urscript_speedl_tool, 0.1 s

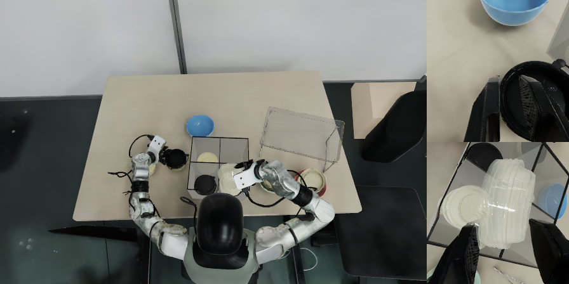R 85 861 371, -56 78 29, -34 -53 78, 43. L -202 982 538, 49 56 66, 80 1 -60, 18. Camera 1078, -1 86 50, 100 1 0

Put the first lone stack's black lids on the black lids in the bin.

speedl(in_tool([-0.005, -0.018, 0.018, -0.03, -0.25, -0.29]), a=5) # right
rq_move(255) # right
speedl(in_tool([-0.021, -0.015, 0.018, 0.00, -0.21, -0.02]), a=5) # left
rq_move(199) # left
